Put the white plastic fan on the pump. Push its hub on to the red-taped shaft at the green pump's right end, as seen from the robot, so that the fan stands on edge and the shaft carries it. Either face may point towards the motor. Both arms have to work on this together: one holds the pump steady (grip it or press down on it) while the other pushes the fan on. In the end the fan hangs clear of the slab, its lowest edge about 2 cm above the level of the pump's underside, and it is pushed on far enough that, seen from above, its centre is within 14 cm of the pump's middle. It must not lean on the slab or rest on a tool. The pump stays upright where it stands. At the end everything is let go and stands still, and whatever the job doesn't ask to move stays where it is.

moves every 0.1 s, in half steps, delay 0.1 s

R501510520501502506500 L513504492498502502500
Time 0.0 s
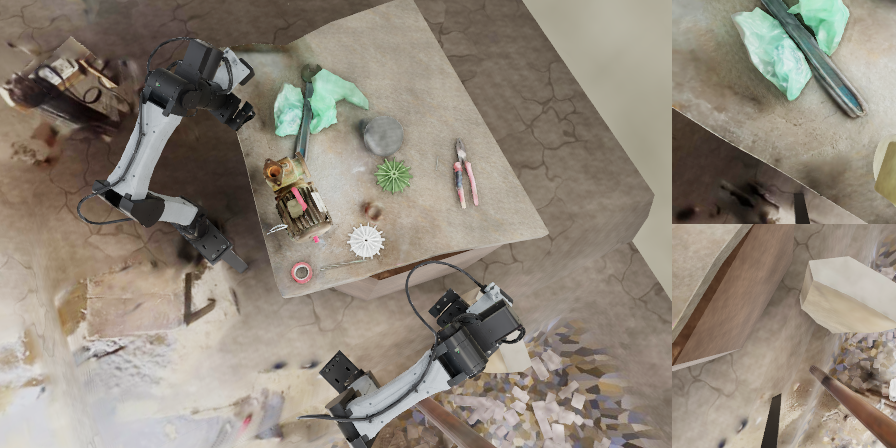C576 R574761265528590532573502432098 L447757389532587537573502432098

R502520543502504514500 L525510483494506501500
R500544583504512527500 L548518462487512504487
R498558617505516535500 L566526447483514506487
R486564631505522539500 L574528434481516507473
R475564634504526541500 L570526431483512508479
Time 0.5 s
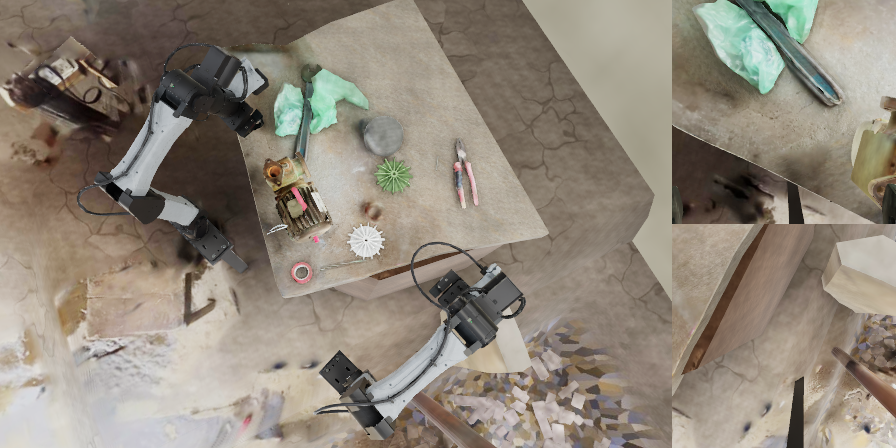C576 R574772278514595528570510429098 L455760383532591528566499425080

R463556634505528537500 L565524426484510510467
R455556633503530535500 L561522424486510510476
R442560625499530532500 L554520419488510510467
R435566620496530532500 L550518418490510511477
R426570611494530529500 L545516413492510513477
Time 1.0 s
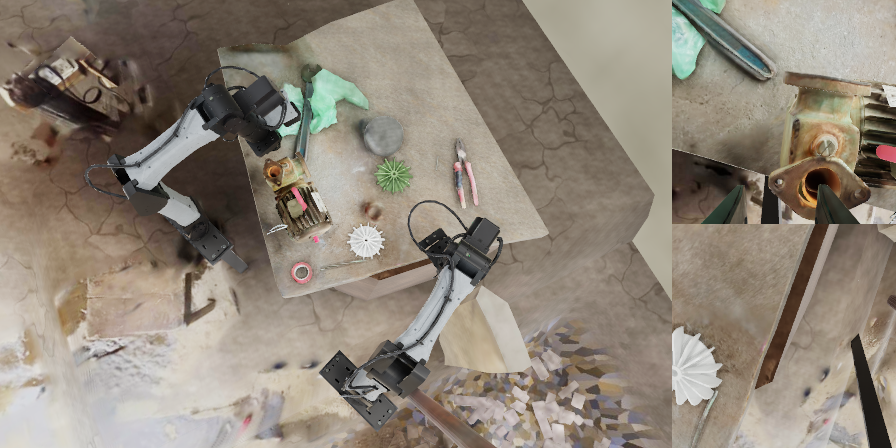C576 R565791301493598519556519419098 L469767366527595513555496417025

R420572608492530527500 L541518413494510513487
R412574597486530526500 L537514410496510512488
R406576592484530524500 L531512409498508512495
R412570579487530520500 L522508416501508510500
R420562565488528516500 L518506428501506508500
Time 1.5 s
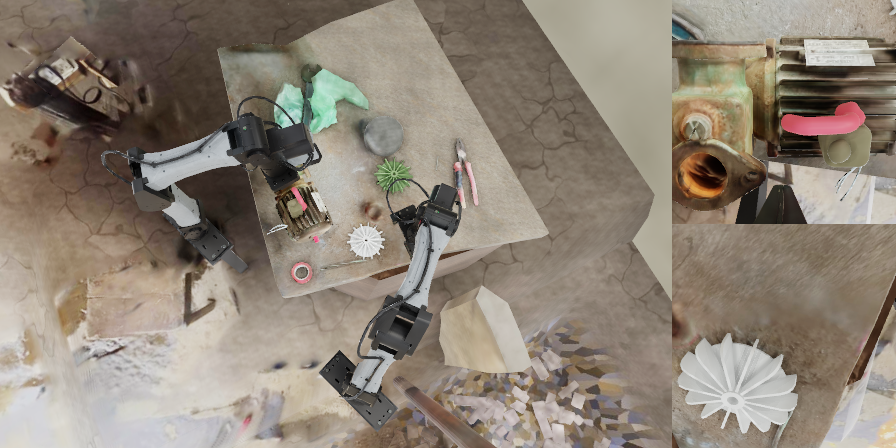C576 R547811318480598506540514410098 L476773346515599505544498410000

R440540550492522511500 L513500447503502505500
R455524544497518508500 L512496461504500503500
R475506535503512505500 L509492479
R488494531506508503500 L507488491
R494490527508504501500 L506488497
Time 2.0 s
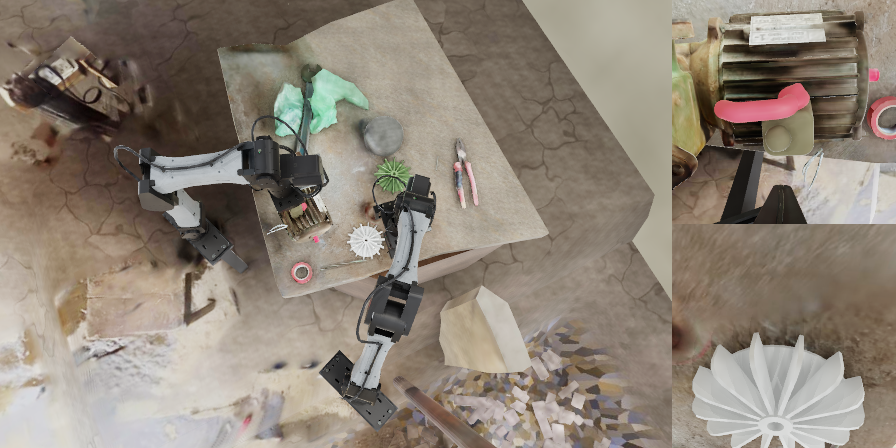C576 R537820323475597499529507405098 L478776336510599505540501408000

R494490525508502501500 L506488497
R495490523508500501500 L506488497
R493490523508500501500 L505488497
R493492519506498501500 L505490497
R494496511 L502496498
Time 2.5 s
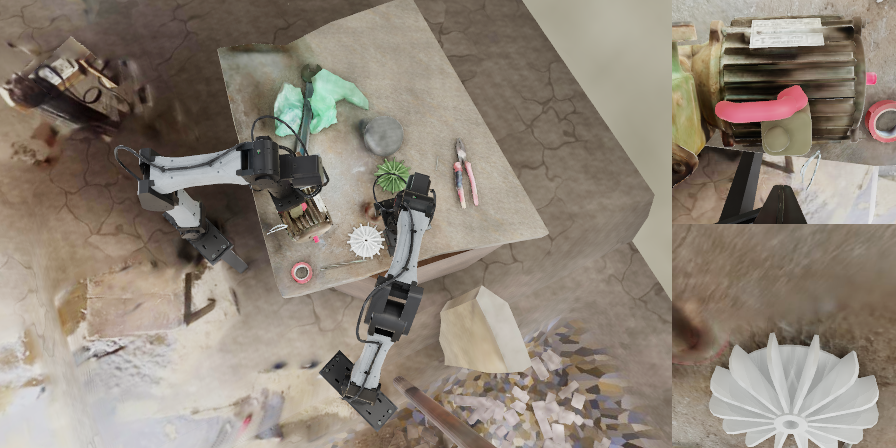C576 R537819325475597502528509404098 L478774336512599506541501409000

R499498506
hold
hold
hold
hold
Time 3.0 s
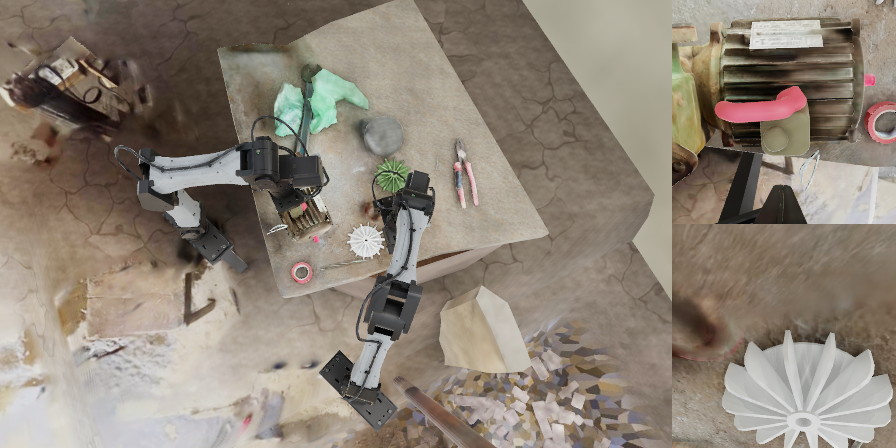C576 R536819326474597503528510405098 L478774336512599506541501409000

R501516496494500501500
R501532494487500504500
R501544492481500503500
R499548490479500505500
R501536492486500502500
R501528494492500501500
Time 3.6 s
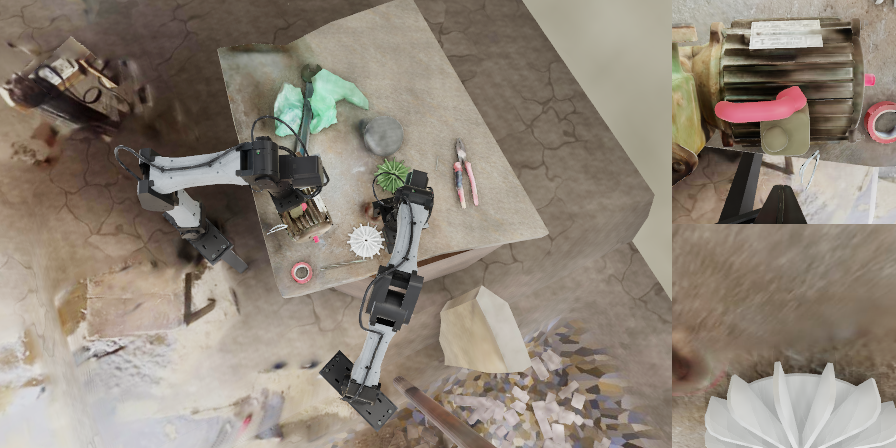C576 R536826326472596494528502404098 L478774336512599506541501409000

R501516494
R503514494
R501512492
R501512490
R501512490
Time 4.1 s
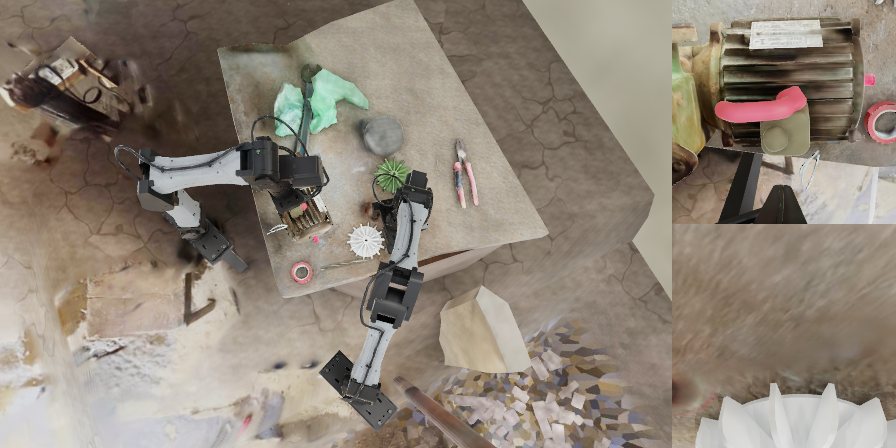C576 R536828326472596493528501404098 L478774336512599506541501409000

R500512488
R500512488
R500510488
R500508488
R501506492
R503504494
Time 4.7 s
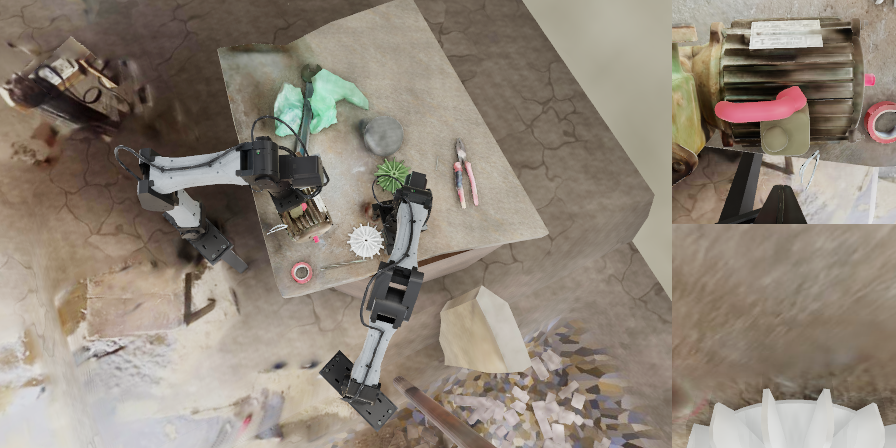C576 R536830325471595492528500404098 L478774336512599506541501409000

R502500498
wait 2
R492498497
R485498494
R477496493
R469490494
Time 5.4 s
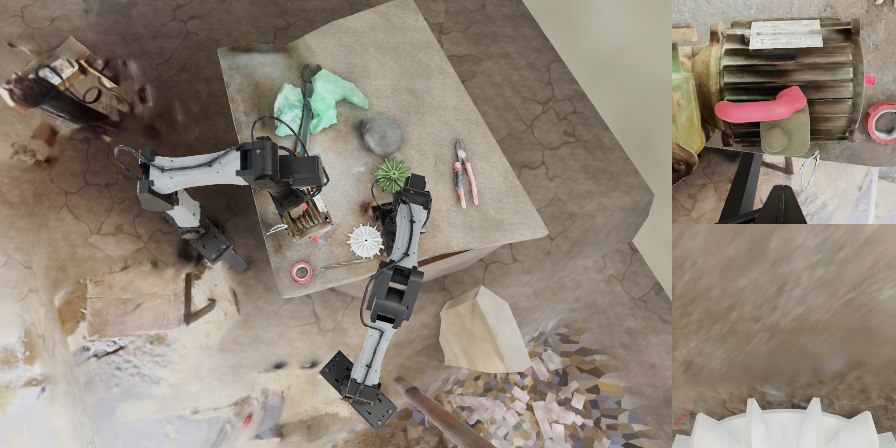C576 R536831324471595490528499404098 L478774336512599506541501409000

R463488493
R461488490
R465488491
R469490492
R471490492
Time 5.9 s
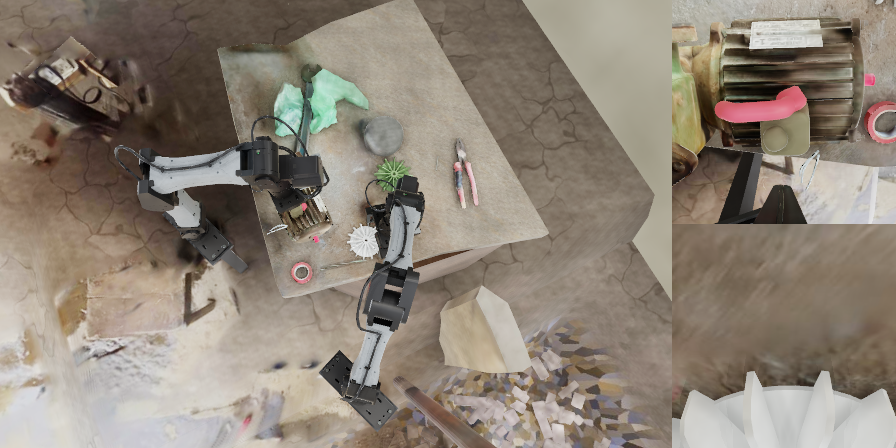C576 R532831323471595491528499404098 L478774336512599506541501409000

R469490492
R475490492
R479492493
R484492496
R485492494500500500460
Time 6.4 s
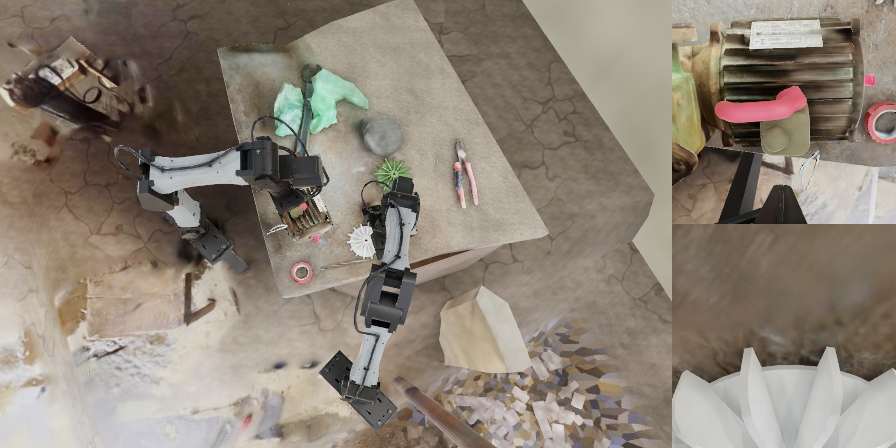C576 R529831322472595491528499404098 L478774336512599506541501409000

R484492496500500500460
R487492494500500500460
R487492494500498500460
R487492494500498500460
R487492494
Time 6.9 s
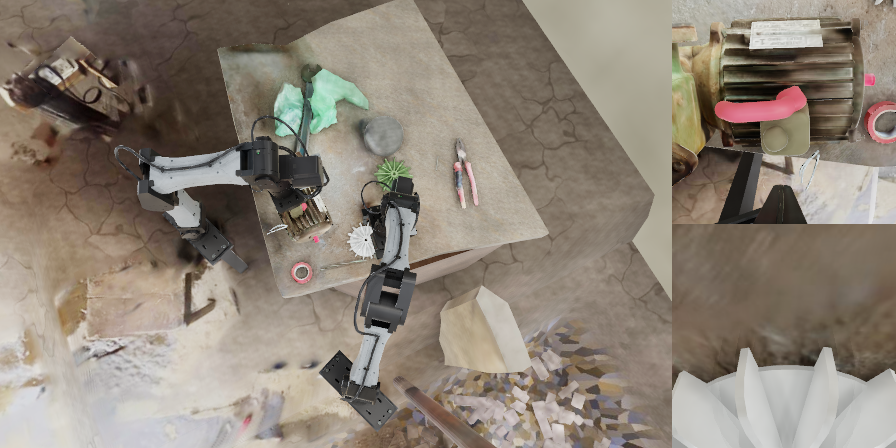C576 R529831322472596491528500404096 L478774336512599506541501409000

R487492494
R487492494
R487492494
R487492494
R487492494
R487492494
R487492494
R492476497
R498462500502496498490
R503438510517486496490
R507414523533474495490
R503396525554460491490
R499386520566450489490
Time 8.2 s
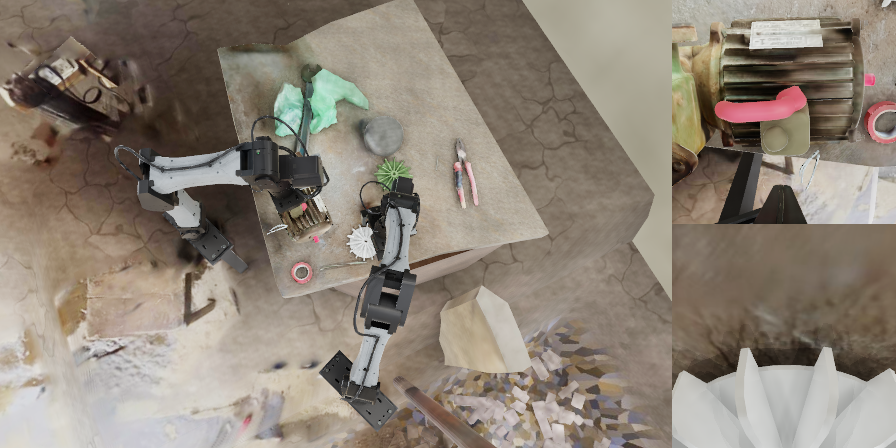C576 R529828322472596493533503406096 L478774336512599506541501409000

R490398499568444487490 L500512500
R484416486565442485490 L502526500
R474434470561440484490 L500540498
R467440465561440482490 L498546498
R457444460563440483490 L496542497
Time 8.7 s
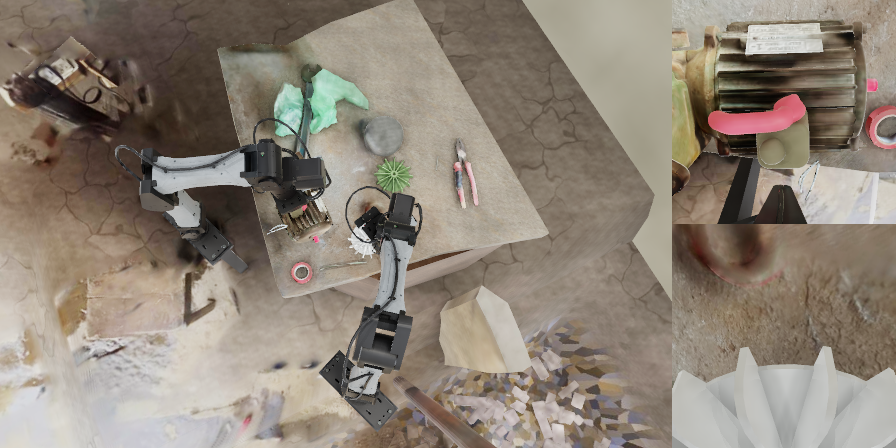C576 R528816321479594527562534429096 L480778336511599506541501409000

R452446457563440481490 L494540499
R444450454564440479490 L492538499
R440452451564440477490 L492536499
R436458453564442475490 L492530499
R436464455562444472490 L490524499
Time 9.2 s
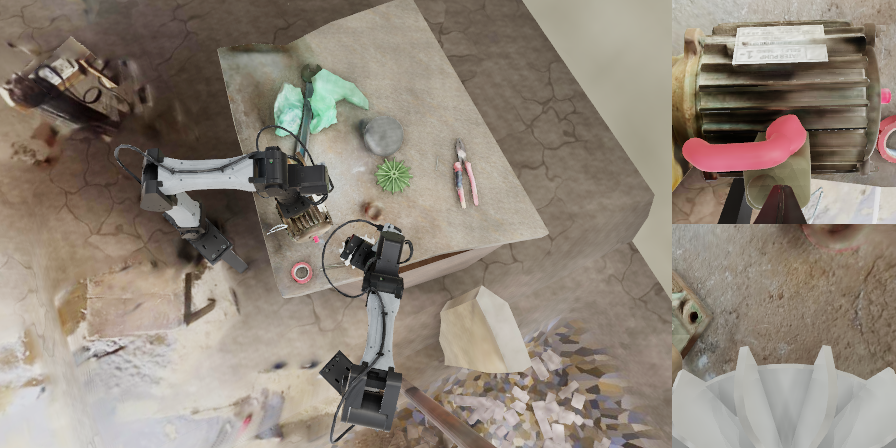C576 R521811312478579557585544472096 L480786336510599506541502409000

R431474458563446470490 L490522499
R429484460563450470490 L490520499
R424492467563452468490 L490518499
R423498473563456468490 L490518501
R430504484555464469490 L490524501
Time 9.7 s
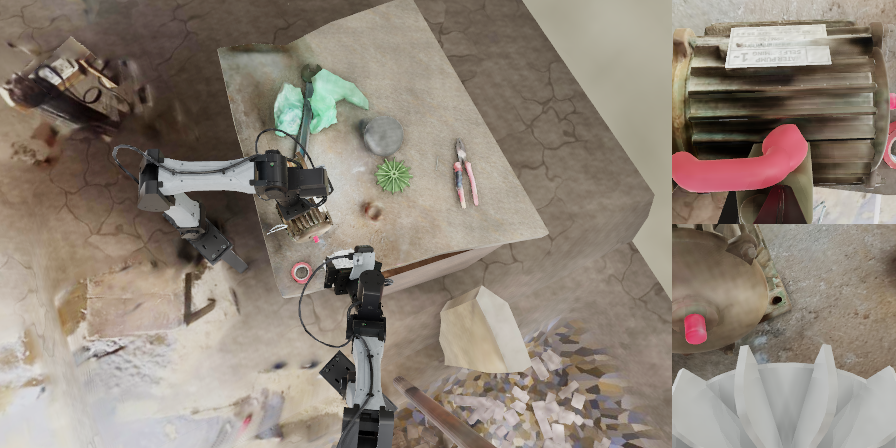C576 R508809305470553580595527518096 L480789336511599506541501409000

R439508491547472470490 L490528501
R458512500534482476490 L490532501
R471514502523488481490 L490538501
R486508502512494486490 L490538501499500506500
R492500503507496491490 L490538501499500508500
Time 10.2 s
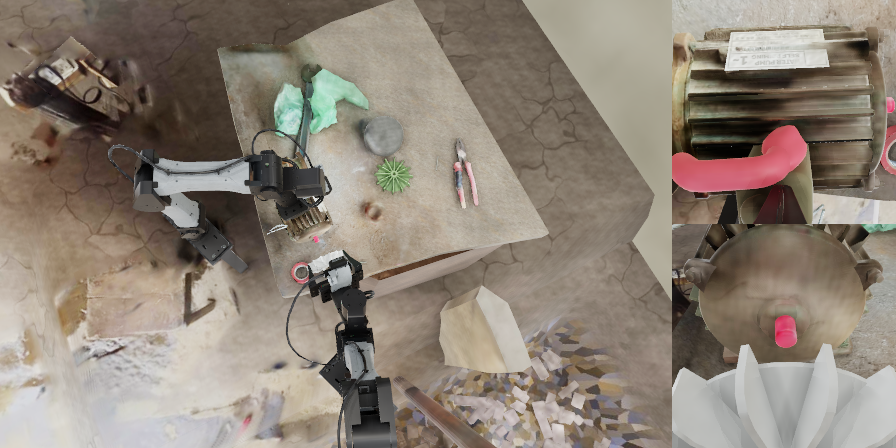C576 R497811304461534586592506539096 L480789336515599506541500409000

R498490502507498495490 L490538501499498510500
R498488502506500497490 L490538501499498510500
R498488502 L490538501499498510500
R496488501 L490538501499500510500
R498488502 L490538501499500510500
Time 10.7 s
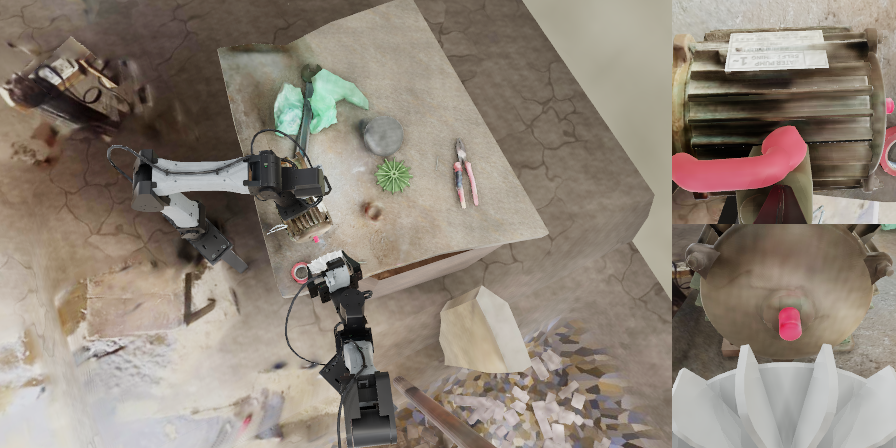C576 R497812304462534586592503540096 L480789336516599507541499409000

R498490502 L490538501499500510500
R500490502 L490538501499498510500
R500492500 L490538501499498510500
R498492500 L490538501499498510500
R498498500 L490538501499500510500
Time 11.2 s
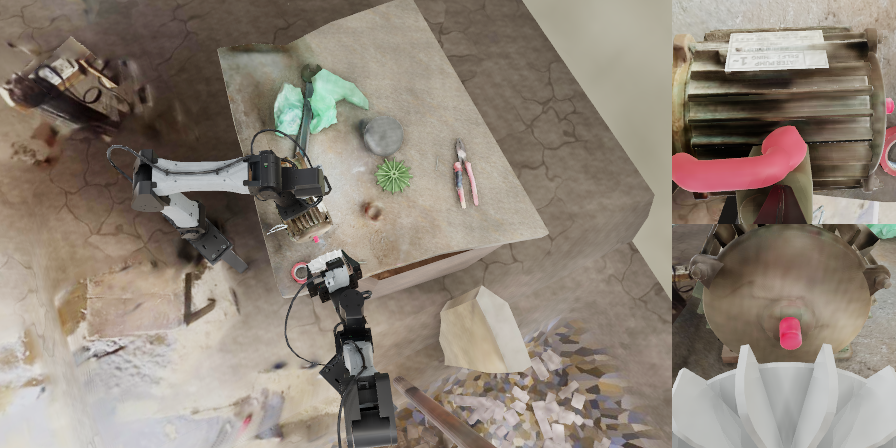C576 R497811305462533587592502540096 L480789336516599507541499409000

L490538501499500510500
L490538501499500510500
L490538501499498510500
R496498514 L490538501499498510500
R490496529 L490538501499498510500
R492496529 L490538501499500510500
R490482539 L490538501499500510500
R492474543 L490538501499498510500
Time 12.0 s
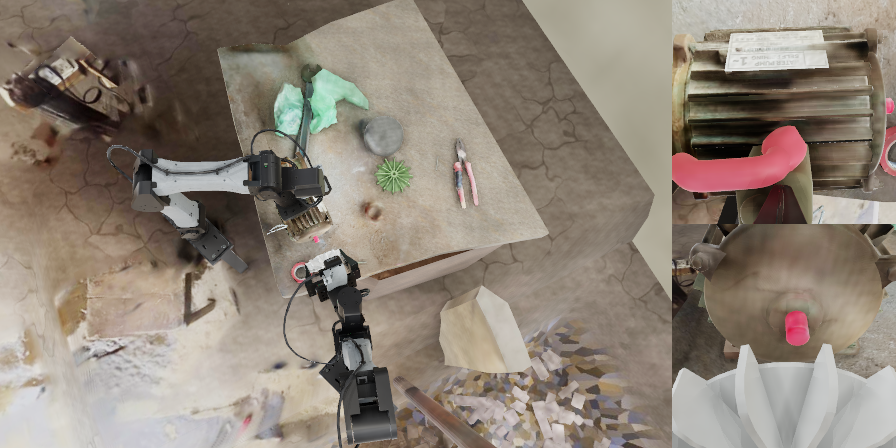C576 R496812306462535586591502540096 L480789336516599507541499409000

R490476545 L490538501499498510500
R493482535 L490538501499498510500
R494486531 L490538501499500510500
R492484531 L490538501499500510500
R491486535 L490538501499500510500
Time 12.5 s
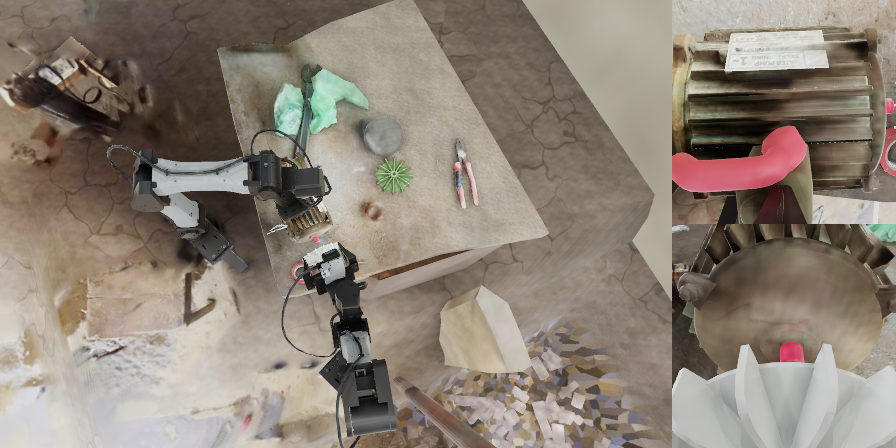C576 R494811310462534586591501540096 L480789336516599507541499409000

R491484535 L490538501499498510500
R491486535 L490538501499498510500
R492484529 L490538501499498510500
R494484525 L490538501499500510500
R497484522 L490538501499500510500
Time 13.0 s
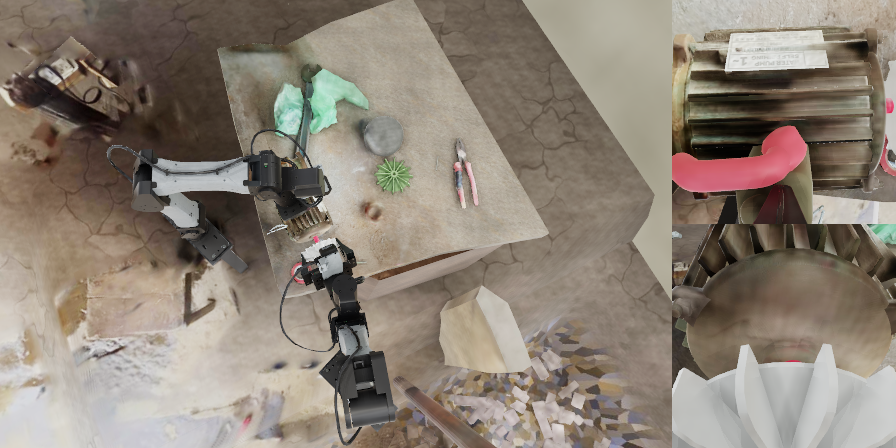C576 R493811312462534586591500541096 L480789336516599507541499409000

R497484520 L490538501499498510500
R497484520 L490538501499498510500
R497484520 L490538501499498510500
R498488516 L490538501499500510500
R499494508 L490538501499500510500
R499498504 L490538501499500510500
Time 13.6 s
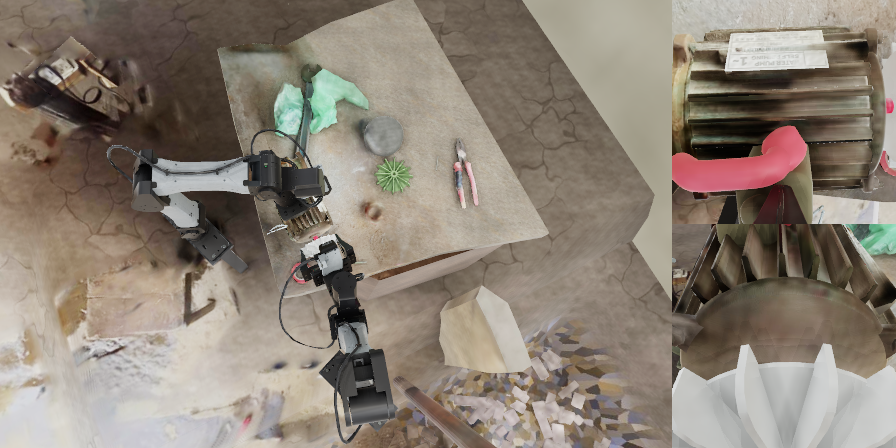C576 R493809315462533586592501540096 L480789336516599507541499409000

L490538501499498510500
L490538501499498510500
L490538501499498510500
L490538501499500510500
R497500506 L490538501499500510500
R495500509 L490538501499500510500
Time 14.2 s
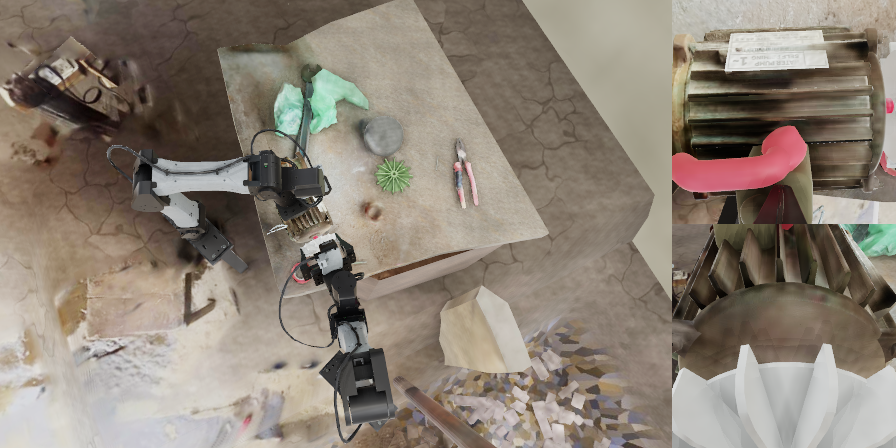C576 R493809315462532587592501540096 L480789336516599507541499409000

R497500510 L490538501499498510500
R497500510 L490538501499498510500
R494500511 L490538501499498510500
R495500509 L490538501499500510500
R495500509 L490538501499500510500
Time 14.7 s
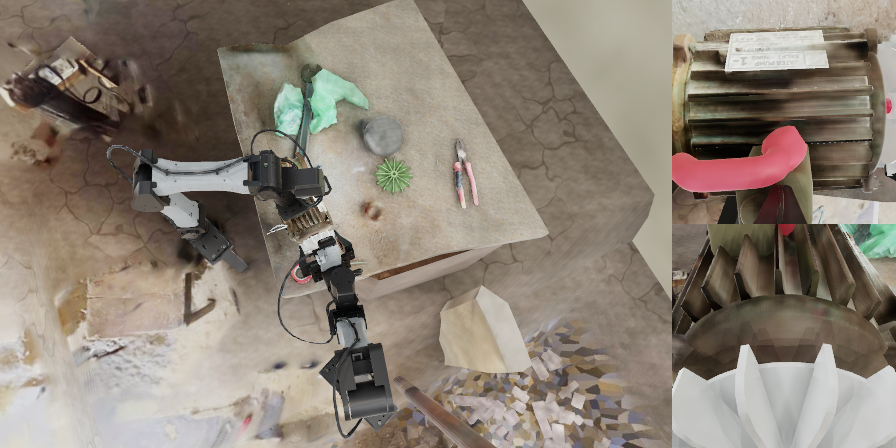C576 R492809318462533586592501540096 L480789336516599507541499409000

R494500511 L490538501499500510500
R497500510 L490538501499498510500
R496500512 L490538501499498510500
R494500513 L490538501499498510500
R495500509 L490538501499500510500
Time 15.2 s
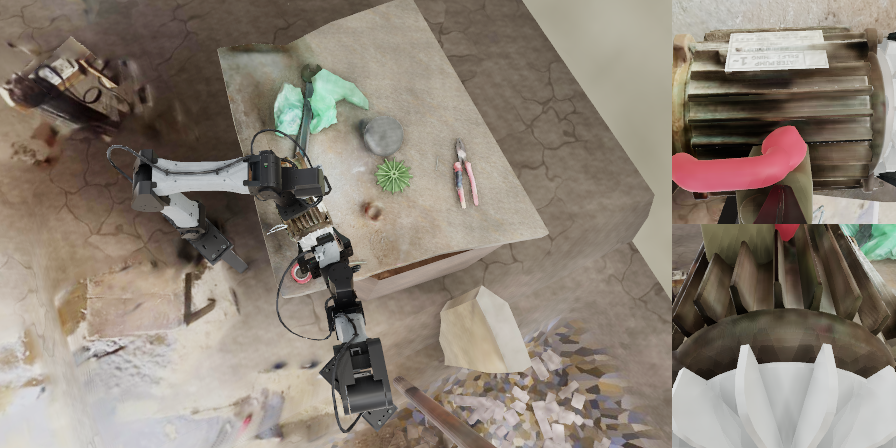C576 R491809320462533586592501540096 L480789336516599507541499409000

R497498504 L490538501499500510500
L490538501499498510500
L490538501499498510500
L490538501499498510500
L490538501499500510500
L490538501499500510500
L490538501499498510500
L490538501499498510500
R500498500500500500514 L490538501499498510500
L490538501499500510500
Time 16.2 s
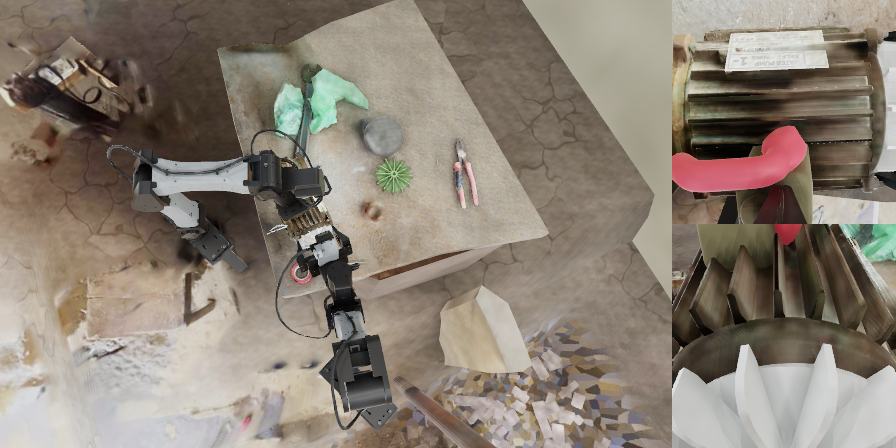C576 R491809321462533586592501540096 L480789336516599507541499409000

L490538501499500510500
L490538501499500510500
L490538501499498510500
L490538501499498510500
R500492500 L490534501499498510500
R500484498 L490530501499500510500
R503464496 L490516503499500510500
R503442494 L487502504499500510500
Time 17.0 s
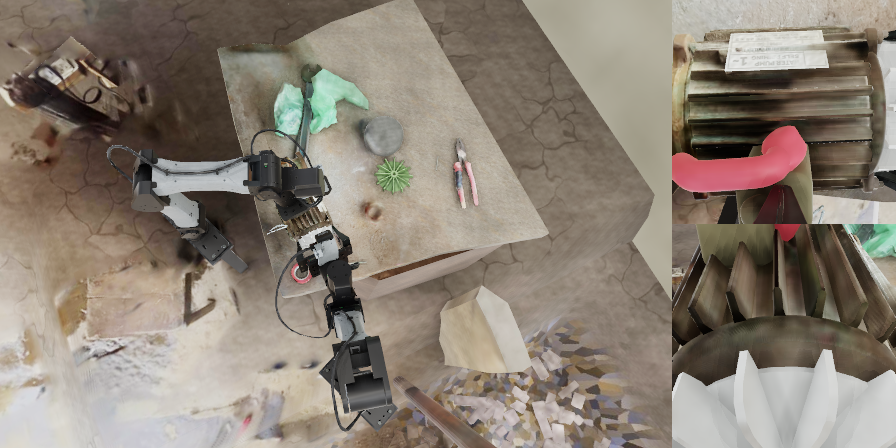C576 R491809320462535586592502540097 L480789336516599507541499409000

R509428481506500501500 L489480507499498508500
R517424468506500501500 L495458509
R522442457506500501500 L502442512
R523458455506500501500 L504438513
R522486459 L502454512
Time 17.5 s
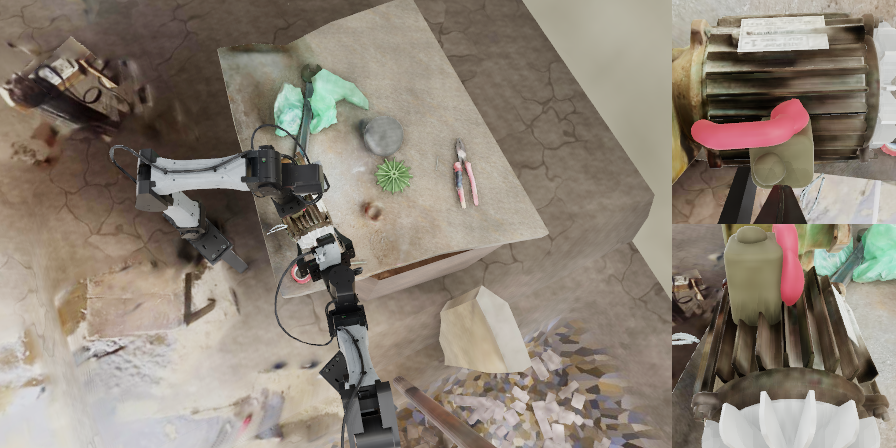C576 R492795316462532587592501539097 L478782336512599506541501409000

R516514460 L504466513
R510530469492496499500 L503486510
R505534477492496499500 L503496510
R503534480492496497500 L501500508
R503532480492496497500 L501500508
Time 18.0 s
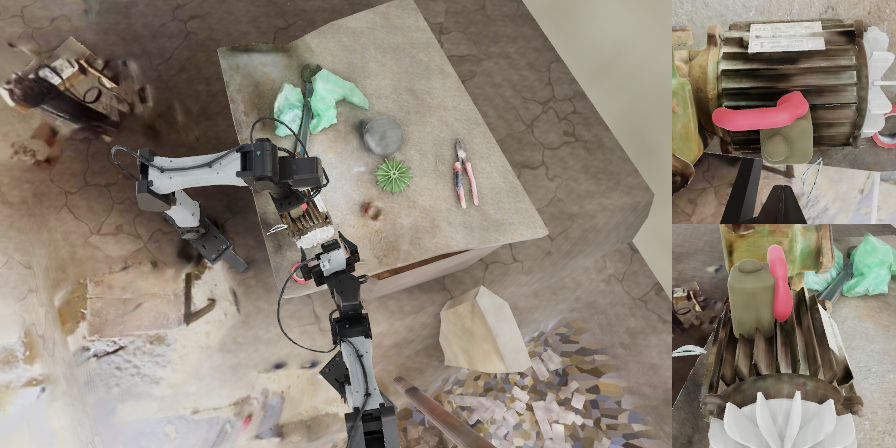C576 R494791312463529588592501539097 L479777336513599507540501409000

R503532482492496497500 L501500508
R503532482492496497500 L501502508
R502526486494496497500 L501502506
R501512492
R501504496
